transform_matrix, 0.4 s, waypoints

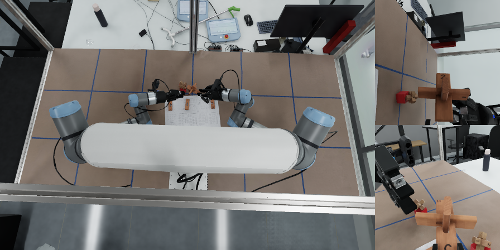R 455 -59 326, 31 80 -51, 91 -40 -8, 27. L 432 55 345, 27 -93 -25, -2 -26 96, 41. Camera -181 -4 1635, 30 1 -95, 3 -100 -1
right matrix: 0.269 0.913 0.307 0.455 0.443 -0.401 0.802 -0.059 0.855 -0.080 -0.512 0.326; gripper: 0.027
left matrix: 0.963 -0.019 0.269 0.432 0.255 -0.262 -0.931 0.055 0.088 0.965 -0.248 0.345; gripper: 0.041

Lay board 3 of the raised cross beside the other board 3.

right matrix: 0.269 0.913 0.307 0.455 0.443 -0.400 0.802 -0.059 0.855 -0.080 -0.512 0.326; gripper: 0.000
left matrix: 0.963 -0.021 0.269 0.428 0.254 -0.261 -0.931 0.068 0.090 0.965 -0.246 0.350
